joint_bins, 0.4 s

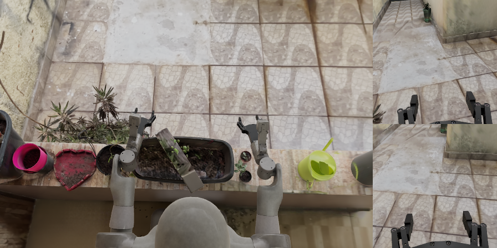R joints -5 12 4 -109 9 30 10, 537 -258 258, 95 13 -29, 14 -99 3, 71. L joints 0 9 1 -102 -7 26 -6, 566 214 257, 96 -15 -25, -16 -99 -1, 71. Camera 59 26 1398, 37 0 -93, 1 -100 1

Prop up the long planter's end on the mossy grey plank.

101 140 142 112 135 132 143 255 128 128 128 128 128 128 128 255
